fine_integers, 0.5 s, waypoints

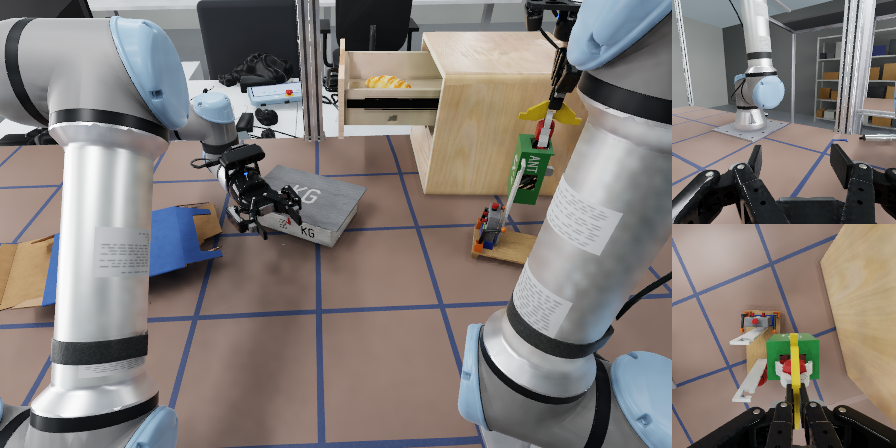R 532 -470 327, -2 -3 -100, 94 -33 0, 8. L 388 59 163, -86 -52 0, -52 86 0, 69. Camera -168 -14 644, 76 -4 -65, -5 -100 -1
53188,-47027,32720,25500,18045,-500,820,38766,5944,16334,4289,-15271,4238,6949

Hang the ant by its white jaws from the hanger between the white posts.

47782,-46590,28033,25877,17471,-372,0,38766,5944,16333,4284,-15275,4238,6995
